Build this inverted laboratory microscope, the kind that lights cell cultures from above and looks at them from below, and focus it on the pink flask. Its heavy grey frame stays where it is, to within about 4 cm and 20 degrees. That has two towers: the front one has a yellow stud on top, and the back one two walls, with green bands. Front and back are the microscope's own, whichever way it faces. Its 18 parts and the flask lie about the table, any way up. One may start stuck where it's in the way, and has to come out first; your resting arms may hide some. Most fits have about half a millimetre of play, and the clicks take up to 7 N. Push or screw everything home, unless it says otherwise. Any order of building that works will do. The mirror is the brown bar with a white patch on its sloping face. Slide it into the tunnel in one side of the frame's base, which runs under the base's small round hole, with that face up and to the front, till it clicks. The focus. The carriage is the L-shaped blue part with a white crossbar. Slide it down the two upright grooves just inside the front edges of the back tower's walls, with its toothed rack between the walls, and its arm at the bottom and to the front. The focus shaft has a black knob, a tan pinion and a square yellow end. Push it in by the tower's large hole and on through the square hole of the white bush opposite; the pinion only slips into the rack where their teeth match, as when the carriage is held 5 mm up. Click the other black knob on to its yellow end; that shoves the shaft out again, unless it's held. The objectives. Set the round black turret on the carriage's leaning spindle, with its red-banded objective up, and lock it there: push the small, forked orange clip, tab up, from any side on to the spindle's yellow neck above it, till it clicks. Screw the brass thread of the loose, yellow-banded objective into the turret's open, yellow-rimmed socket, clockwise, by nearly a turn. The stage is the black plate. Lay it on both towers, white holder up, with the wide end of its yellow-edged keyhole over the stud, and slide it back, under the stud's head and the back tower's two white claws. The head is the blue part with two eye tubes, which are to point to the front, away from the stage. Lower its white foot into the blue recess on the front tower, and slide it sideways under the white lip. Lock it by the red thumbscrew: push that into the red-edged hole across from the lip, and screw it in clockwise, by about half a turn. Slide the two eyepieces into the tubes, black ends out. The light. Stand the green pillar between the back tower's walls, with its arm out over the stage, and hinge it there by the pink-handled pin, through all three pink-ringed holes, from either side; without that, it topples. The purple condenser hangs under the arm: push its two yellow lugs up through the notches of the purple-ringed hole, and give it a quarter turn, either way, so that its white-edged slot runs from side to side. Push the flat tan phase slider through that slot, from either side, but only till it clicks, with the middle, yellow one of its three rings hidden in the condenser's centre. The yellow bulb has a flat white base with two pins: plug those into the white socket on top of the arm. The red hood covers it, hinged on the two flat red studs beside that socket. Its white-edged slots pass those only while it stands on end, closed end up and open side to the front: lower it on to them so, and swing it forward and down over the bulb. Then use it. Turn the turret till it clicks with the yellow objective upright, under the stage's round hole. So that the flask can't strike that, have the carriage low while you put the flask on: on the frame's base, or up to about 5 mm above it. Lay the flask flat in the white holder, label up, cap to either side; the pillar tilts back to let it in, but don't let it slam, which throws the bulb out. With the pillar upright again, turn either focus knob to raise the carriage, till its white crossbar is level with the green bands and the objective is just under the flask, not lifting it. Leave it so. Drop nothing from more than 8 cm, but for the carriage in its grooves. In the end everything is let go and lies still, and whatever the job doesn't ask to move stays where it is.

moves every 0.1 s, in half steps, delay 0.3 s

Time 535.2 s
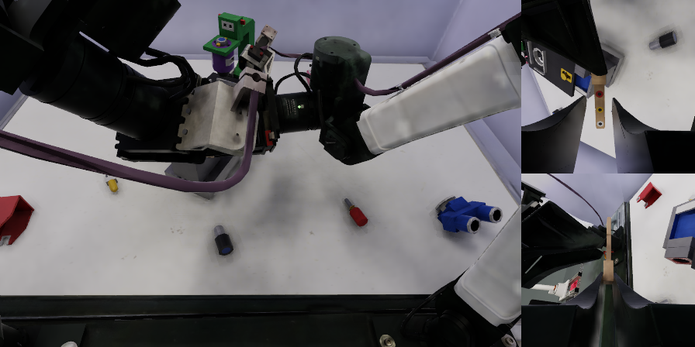C549 R485575323402501481491584553011 L480571321544579542490551414033

L489510495497498507500
L493508497498498506500
L494506498
L494504498
L496504500
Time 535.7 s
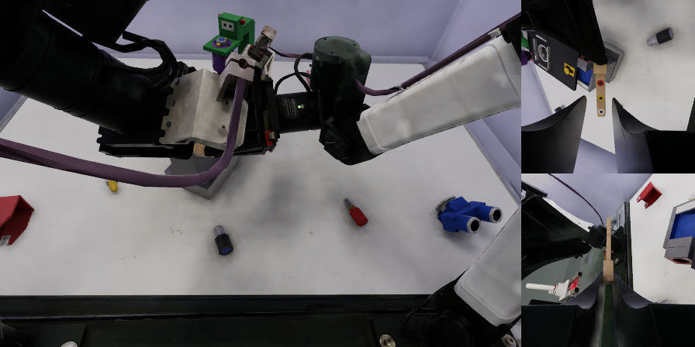C549 R485575323402501481491584553011 L478568319544579542490551415033

hold
hold
hold
hold
hold
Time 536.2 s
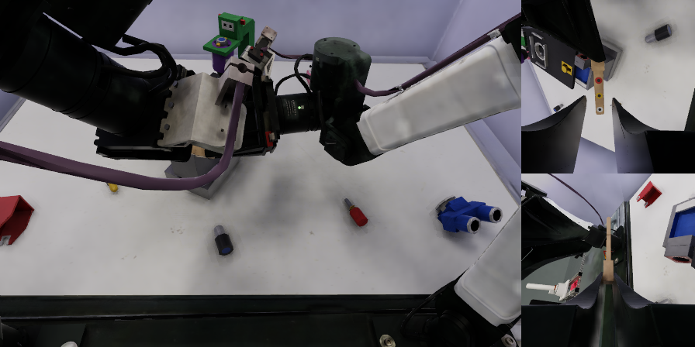C549 R485576323402501481491585553011 L477569319543580542489550414033

hold
R513496521492506499490
R526494542486512498490
R543490562476518496490
R554488578468522497490
R546488570468518497490
R545486567468516499490 L507500518505492498500
R547484568468516499490 L510500537511486496500
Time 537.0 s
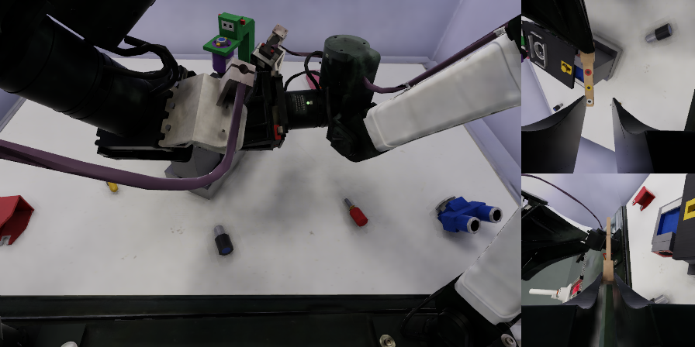C549 R489575328401501487495587549011 L477569319542580542489550414033

R545478567470516500490 L514500548513482495500
R552474572469518502490 L519498567518476493500
R554476571466518503490 L518496580522470490500
R552482566466516503490 L516496583524468489500
R558482568465518505490 L512494592528462486500
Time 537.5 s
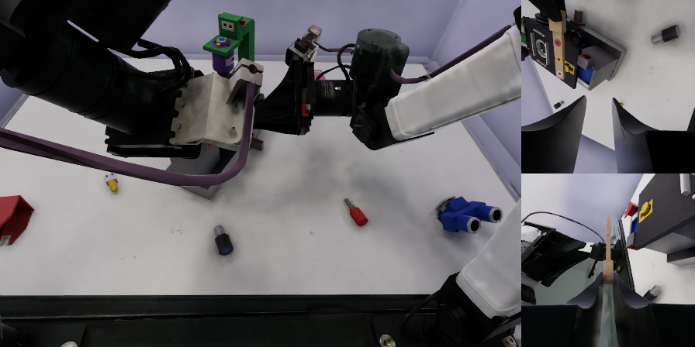C549 R501574342400501502501595533011 L478570323540579546494553415033

R559478569465518505490 L512492599531458483500
R546478555474514504490 L506494581526466485500
R541478552476512505490 L500498585528462486500
R531482544479508504490 L497498582528462486500
R524486536481506505490 L494502569523466488500
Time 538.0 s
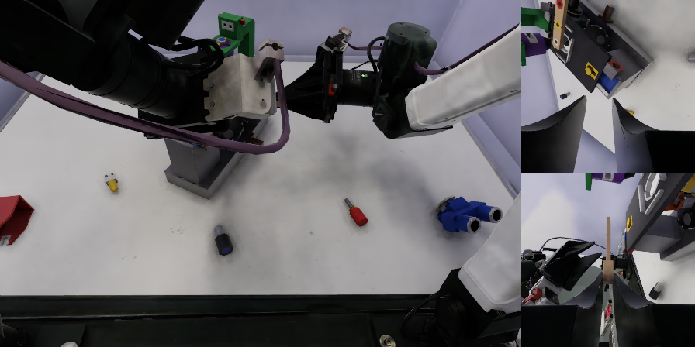C549 R512572353401501515503599514011 L481570337532571563512563423033

R520488535483506504490 L492508564522468490500
R513488532486506503490 L489506556520470489500
R510488528490504502490 L488504547517474490500
R498488530493504501490 L484510541515476491500
R491490531493504501490 L483512534513480495500
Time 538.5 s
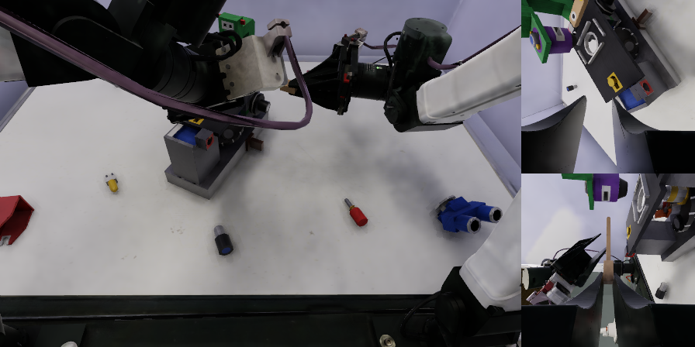C549 R516571357402500519501600505011 L482570349524561576528570435033

R487492529493502501490 L486512527511484496500
R485494529493504501490 L485514520508488497500
R484494528493504501490 L486516513504490500500
R480494526493504501490 L485518509502492501500
R479492528496504500490 L486518507502494501500
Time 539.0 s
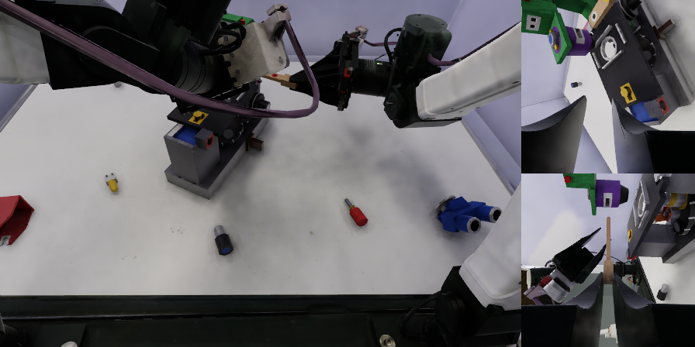C549 R517570359402500519501600505011 L482569354520555581536573442033

R479492528 L487518505502494501500
R484492526496504500490 L489516506
R490494524496504500490 L492508503
R493496521494504499490
R495496522494504499490
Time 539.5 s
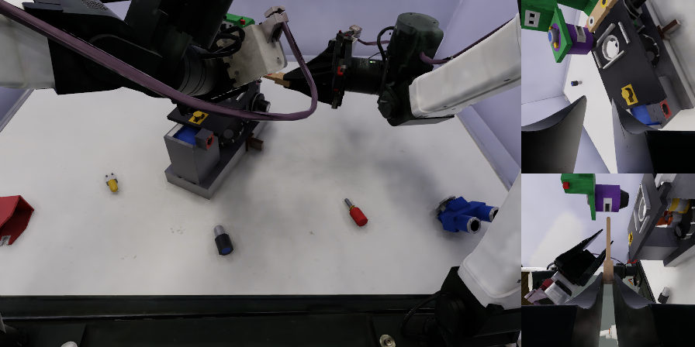C549 R514570361402500519501600504011 L481570355518554582538574444033

R495494522494504499490
R496494520
R495496517
R496500509
R498502504
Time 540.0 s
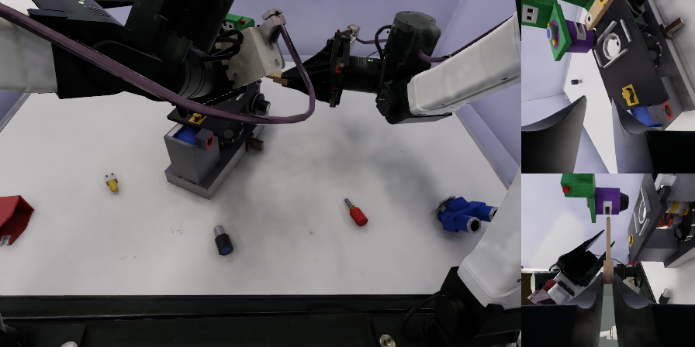C549 R513570362402500520501600504011 L480571355517553583539574445033

R499502502
hold
hold
hold
hold
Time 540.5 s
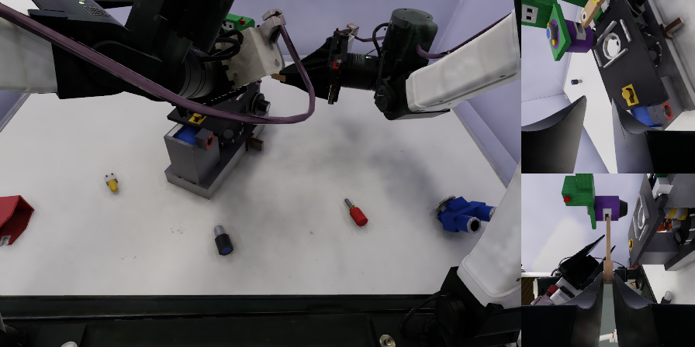C549 R513570364402501521501600501011 L480571355517553583539574445033

R499498497501498503490
R498498499503498503490
R496498498504498506490
R496498498506498507490
R495496496507498505490
R496496494507498505490
R496496494505498504490
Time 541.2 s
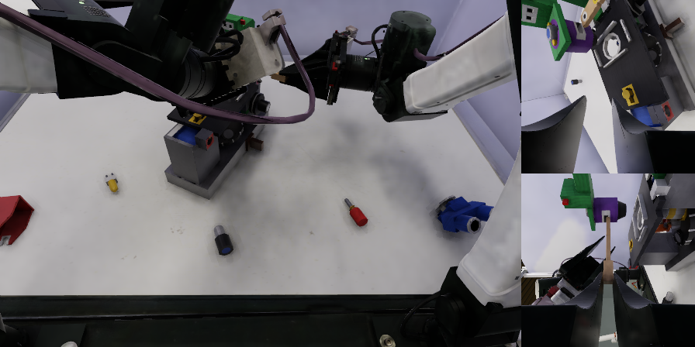C549 R513571364402500521500600500011 L480571355517553583539574445033

R498498495
R499502493
R501502494
R501502494
R501502494
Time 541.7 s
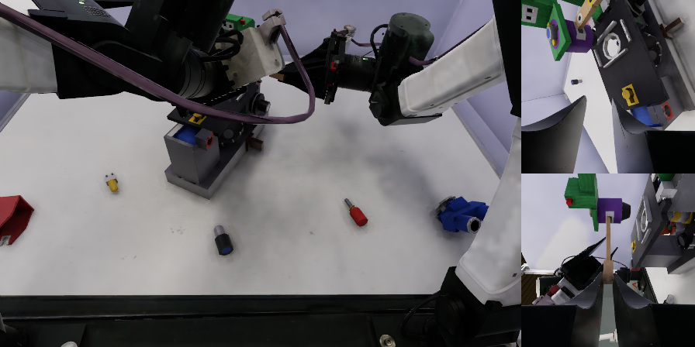C549 R512570364402497520497600502011 L480571355517553583539574445033

R501504494
R500506496
R500506496
R500506496
R500506496
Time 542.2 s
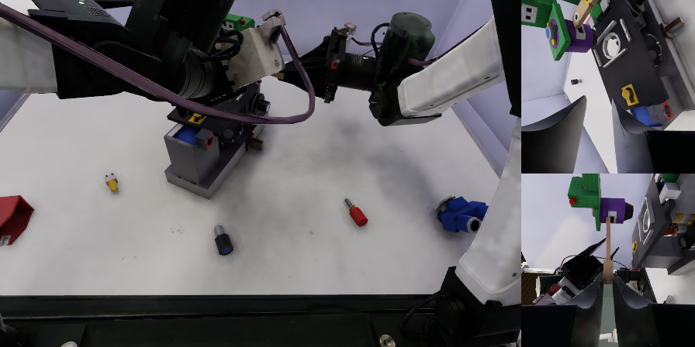C549 R512569364402496520496600504011 L480571355517553583539574445033

R501506498
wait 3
R500504500
R500506500
R500506500
R500504500
hold
hold
